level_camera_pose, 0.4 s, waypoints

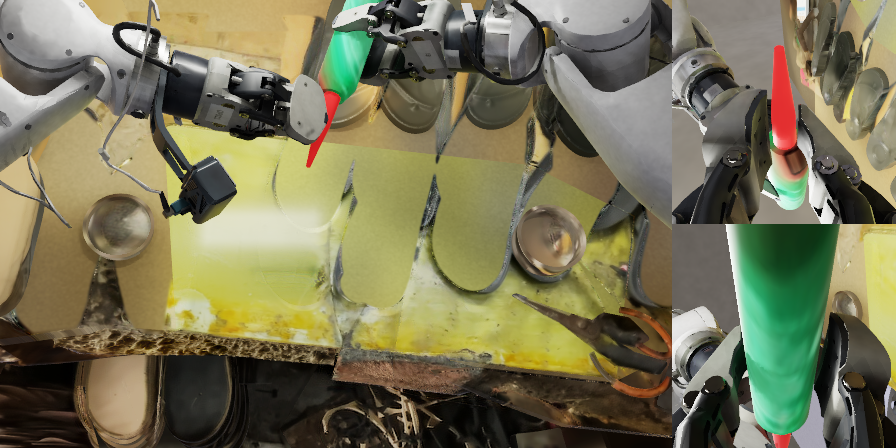R 77 612 451, -84 46 29, 44 89 -14, 43. L 44 606 348, 96 26 -10, -25 97 7, 15. Camera 870, 10 92 37, 99 -10 0
R519653363416546529544589486043 L511652337596526490475597507015

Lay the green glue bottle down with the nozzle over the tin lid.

R518652362433571523568571479000 L511650338586551494451586515000
